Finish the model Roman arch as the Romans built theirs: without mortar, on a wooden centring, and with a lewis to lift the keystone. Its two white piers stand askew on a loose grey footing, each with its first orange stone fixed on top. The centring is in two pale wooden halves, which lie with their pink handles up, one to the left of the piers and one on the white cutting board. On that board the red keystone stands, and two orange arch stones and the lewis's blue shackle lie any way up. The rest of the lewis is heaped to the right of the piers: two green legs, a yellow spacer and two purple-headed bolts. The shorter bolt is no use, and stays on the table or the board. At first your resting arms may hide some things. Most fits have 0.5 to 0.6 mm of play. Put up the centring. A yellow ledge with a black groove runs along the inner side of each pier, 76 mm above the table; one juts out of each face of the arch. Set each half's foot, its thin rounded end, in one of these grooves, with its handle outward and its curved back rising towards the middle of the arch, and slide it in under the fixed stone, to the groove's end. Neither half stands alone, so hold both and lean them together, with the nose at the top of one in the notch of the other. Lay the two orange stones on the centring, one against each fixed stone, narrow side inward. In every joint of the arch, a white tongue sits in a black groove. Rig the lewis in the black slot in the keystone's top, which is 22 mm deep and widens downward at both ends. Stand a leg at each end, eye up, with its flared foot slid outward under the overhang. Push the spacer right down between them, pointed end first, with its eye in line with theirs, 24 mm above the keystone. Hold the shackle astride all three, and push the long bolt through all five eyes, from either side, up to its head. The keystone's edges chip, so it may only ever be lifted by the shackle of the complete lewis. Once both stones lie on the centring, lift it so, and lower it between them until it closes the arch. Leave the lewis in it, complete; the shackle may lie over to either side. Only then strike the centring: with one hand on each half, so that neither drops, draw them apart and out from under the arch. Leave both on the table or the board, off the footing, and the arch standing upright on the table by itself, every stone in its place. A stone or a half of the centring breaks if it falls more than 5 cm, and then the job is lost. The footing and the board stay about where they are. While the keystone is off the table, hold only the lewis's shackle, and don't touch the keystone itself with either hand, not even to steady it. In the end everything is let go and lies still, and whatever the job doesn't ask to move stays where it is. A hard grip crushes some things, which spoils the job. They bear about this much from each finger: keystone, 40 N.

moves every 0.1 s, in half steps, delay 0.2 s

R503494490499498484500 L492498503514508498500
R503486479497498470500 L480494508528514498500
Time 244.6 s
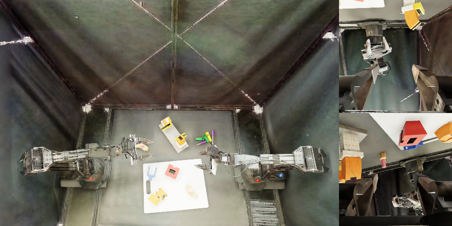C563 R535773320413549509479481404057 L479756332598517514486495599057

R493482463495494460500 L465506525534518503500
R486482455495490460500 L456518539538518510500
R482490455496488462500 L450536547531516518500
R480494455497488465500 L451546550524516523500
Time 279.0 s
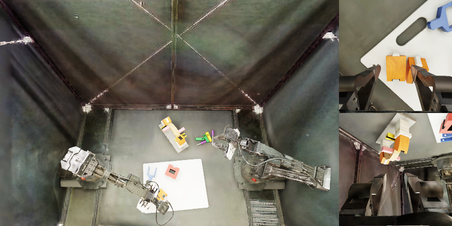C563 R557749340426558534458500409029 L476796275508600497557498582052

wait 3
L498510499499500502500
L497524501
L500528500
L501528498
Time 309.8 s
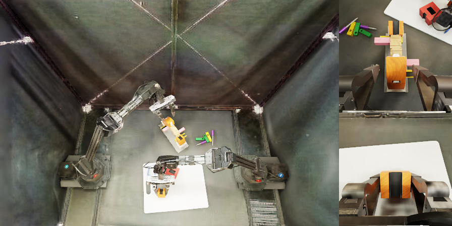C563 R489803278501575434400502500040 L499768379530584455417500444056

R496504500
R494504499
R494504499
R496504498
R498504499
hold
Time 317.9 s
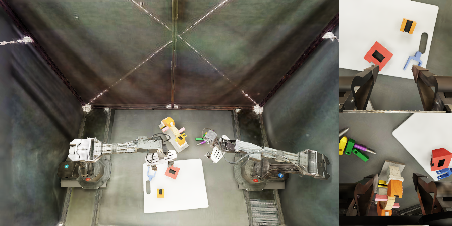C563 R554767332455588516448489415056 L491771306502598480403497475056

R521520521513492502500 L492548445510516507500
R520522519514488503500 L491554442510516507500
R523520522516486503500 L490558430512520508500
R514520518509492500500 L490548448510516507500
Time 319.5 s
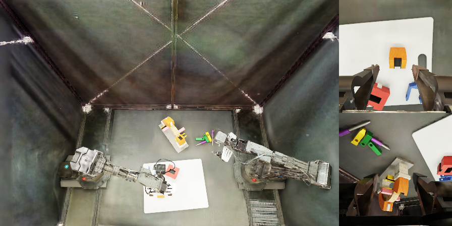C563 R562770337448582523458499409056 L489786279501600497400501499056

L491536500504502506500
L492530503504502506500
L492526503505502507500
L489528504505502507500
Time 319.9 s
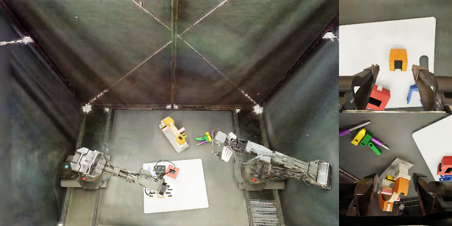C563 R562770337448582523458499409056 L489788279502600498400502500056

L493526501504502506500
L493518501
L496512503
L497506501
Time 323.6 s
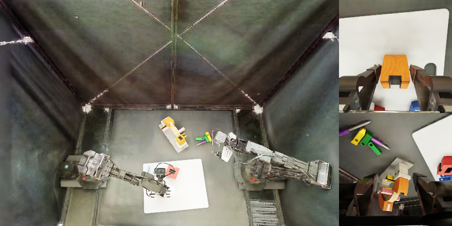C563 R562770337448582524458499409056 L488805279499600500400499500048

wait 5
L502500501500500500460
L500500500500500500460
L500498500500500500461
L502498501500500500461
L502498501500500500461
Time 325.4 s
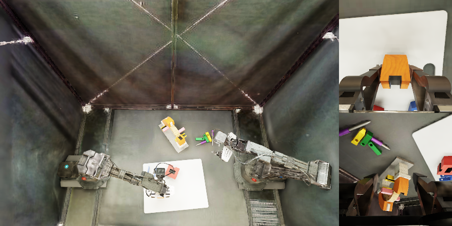C563 R562770337448582524458499409056 L488801279500600495400500497040

L538412599478476489490
L540414604478478489490
L536432595482482491490
L531446587485484495490
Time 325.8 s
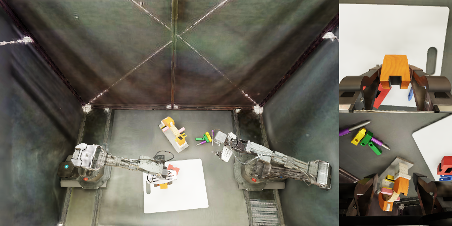C563 R562770337448582524458499409056 L494788295507598483401504484040

L527456576487488496490
L527460571487490494490
L526464573488488497490
L528464574488488497490
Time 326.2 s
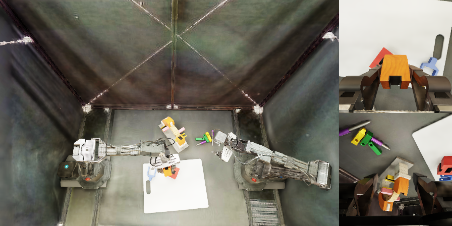C563 R562770337448582524458499409056 L498779309510597476403505476040

L520474554493492496490
L520476554491492496490
L525472559489492495490
L527468576489488495490
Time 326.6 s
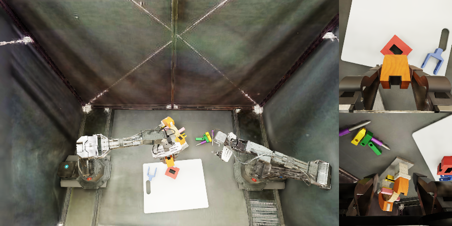C563 R562770337448582524458499409056 L502775318513595472405504470040

L519476561493490496490
L521478557491492496490
L525476559489492495490
L527470576487488494490
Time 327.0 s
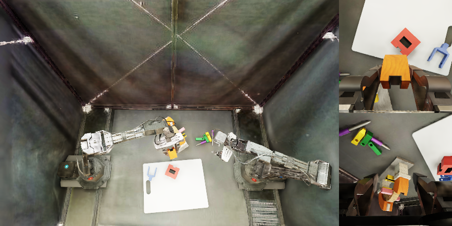C563 R562770337448582524458499409056 L505771328516594468406504465040

L517478560491490496490
L519480561490490493490
L524480565488490492490
L529478577486486493490
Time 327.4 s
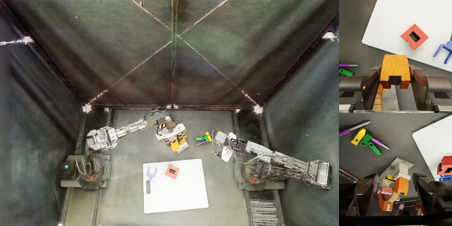C563 R562770337448582524458499409056 L508768339519591463409503459040

L517482560490490493490
L514492554487486494490
L516498548484484492490
L518500549482484491490
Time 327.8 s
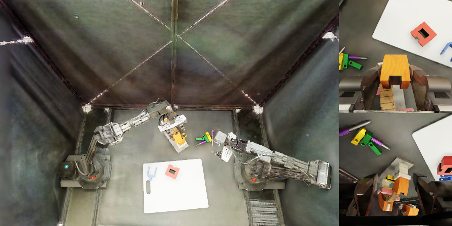C563 R562770337448582524458499409056 L512766349523588459411502454040

L515498547486486493490
L509504531490488493490
L504508515494492495490
L505512504495496497490
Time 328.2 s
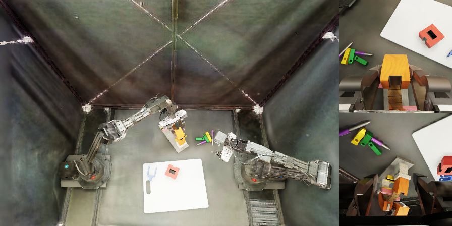C563 R562770337448582524458499409056 L514768356530583454415500447040

L498512504495496497490
L500514504495496497490
L500514504
L497512505
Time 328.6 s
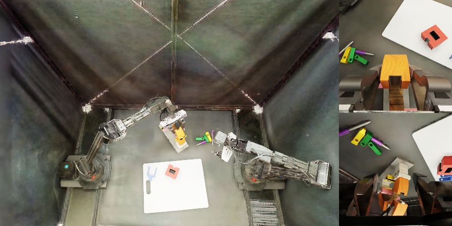C563 R562770337448582524458499409056 L515770356531582452416499445040

L497508505
L497504505
L499496506
L499496506
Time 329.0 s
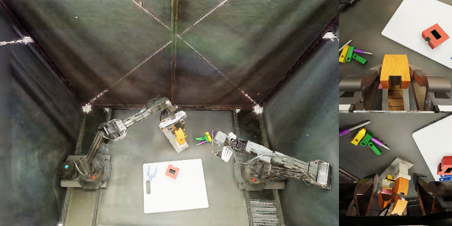C563 R562770337448582524458499409056 L515773356531582452417499445040

L499496506
L499496506
L500496504
hold
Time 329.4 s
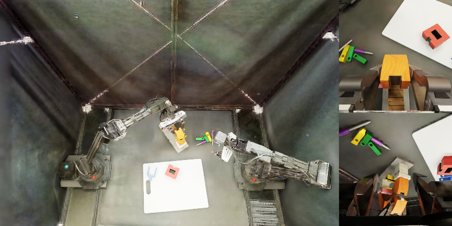C563 R562770337448582524458499409056 L515773357532582452417499444040

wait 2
L497502501
L498508499
L500510500
L499512502
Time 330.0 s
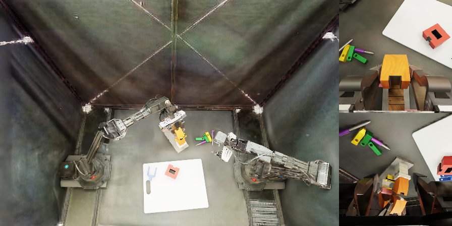C563 R562770337448582524458499409056 L514774357532581451417499444040

L499506502
hold
hold
hold
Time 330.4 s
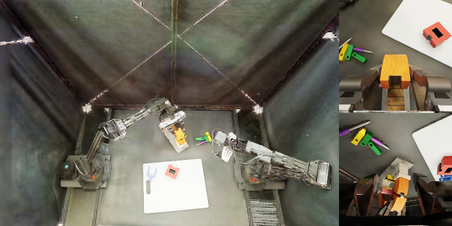C563 R562770337448582524458499409056 L514775357532581451417499444040

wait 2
L500506500500498500490
L500512500
L500508500
L500504500
L501506498
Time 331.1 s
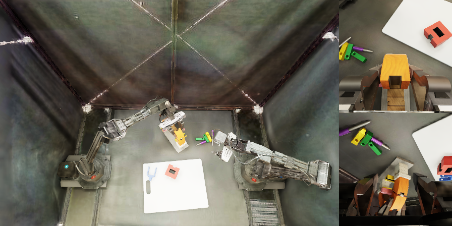C563 R562770337448582524458499409056 L514777357532581452418499443040

L500508500
L500510500
L500508500
L501506498
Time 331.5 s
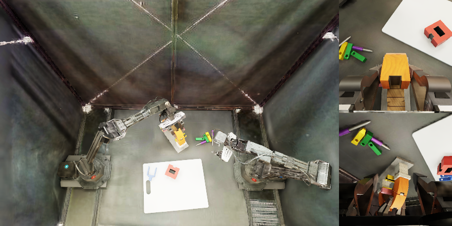C563 R562770337448582524458499409056 L514778357532581451417499444040

L501504498
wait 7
R496496503496484503500 L500502500500500500514
R496492505496468505500 L500502500500500500509
R497492514492466507500 L500502500500500500516
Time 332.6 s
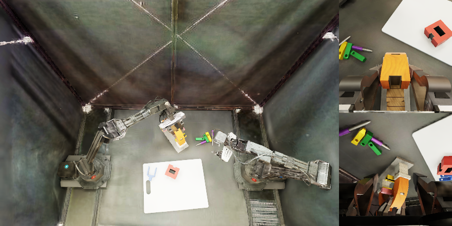C563 R562770337447582521464500407056 L514778357533581451418499443040

R496490513489464508500 L499500497499502502509
R495496511488462510500 L497476505501502498505
R494498513488460510500 L494454513503500495500
R492502516487460509500 L486436524
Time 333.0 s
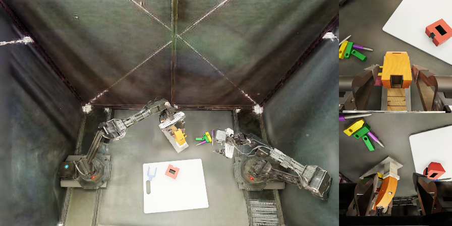C563 R562770339442581504489497401056 L514778357532581452418499443056

R490506520487460509500 L478422536
R489510522488460510500 L467418540506502496500
R490510524490458511500 L458422535511506496500
R490514529491458509500 L455438524521516497500
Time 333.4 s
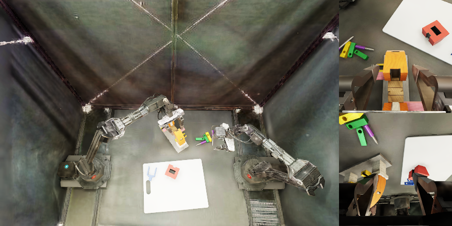C563 R561772344441579483516491402056 L511770361532582452417500444056

R490514529489458508500 L454450516529524494500
R490516529489458508500 L452456508534528494500
R489518530491458509500 L451462505535528497500
R489522532491458509500 L446470500535528497500
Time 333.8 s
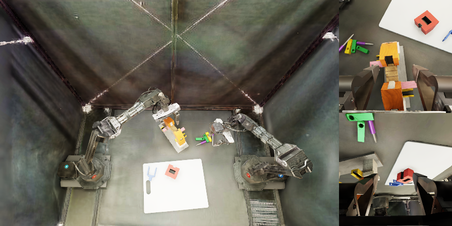C563 R560776348444576466540488409056 L503764365529587459412507454056

R490522533492456507500 L445474498533528496500
R492524534492456507500 L444478492533530496500
R492524534492456507500 L441484493535530497500
R492524534492454507465 L439490492535530497500
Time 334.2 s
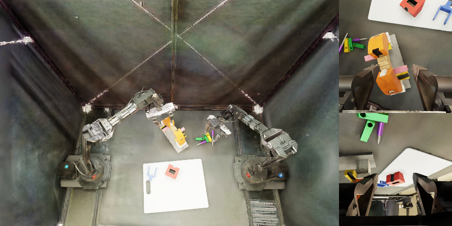C563 R558782356455571446566486426056 L492759366524594474405518475056

R493524532494454508465 L438494490535530497500
R492524530494454508478 L434500490535528497500
R490522529494454508500 L434504490535528497500
R490522529492454507500 L434510490535530497500
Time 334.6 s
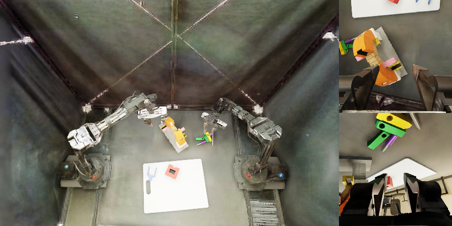C563 R557788363469567433584487447022 L481758365523597490403523497056

R491520527492452507500 L434514490535530497500
R492520525492454507500 L435520488534530499500
R492516525494454508500 L435522488534530499500
R494516522494452508500 L432528489534530499500
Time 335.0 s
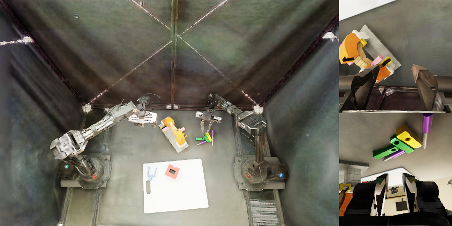C563 R555794369484563424595488470022 L470759363524597504404523517056

R496514522494452508500 L433530492535530497500
R495510520495454506500 L436532489534530499500
R496506518495454506500 L436530489534528499500
R497504514495452506500 L437530492534528499500
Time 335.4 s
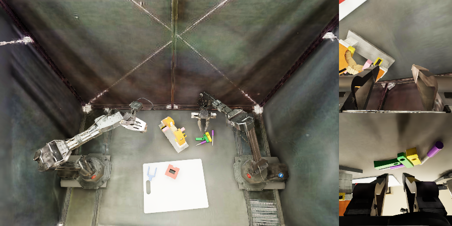C563 R554802374506560420600492502022 L457763361530593521411519542056

R498504513495454506500 L439528492534530499500
R497494505496470505500 L463522498520518501500
R499492502496472505500 L465520503519516503500
R504490502496470505500 L463524502519518503500
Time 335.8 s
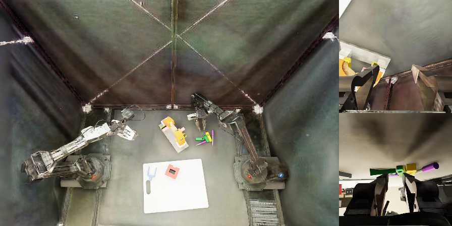C563 R553806377525557422596495527022 L447766358536587533420511559056

R503490499495470502500 L463520502519516503500
R499488497497480501500 L470518503513510502500
R500486500501490503500 L475520501507508504500
R499486502 L479518503505504504500
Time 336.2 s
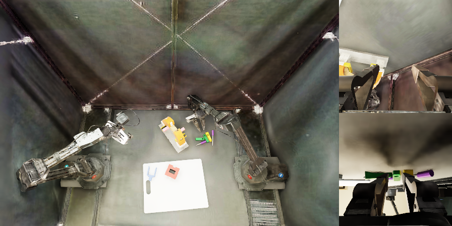C563 R553808377536555425591498541022 L440768358540582540426504567056

R499486502 L483516503502502505500
R499486502 L485514504500504504500
R499486502503498504500 L485516504500504504500
R497486501 L485516504
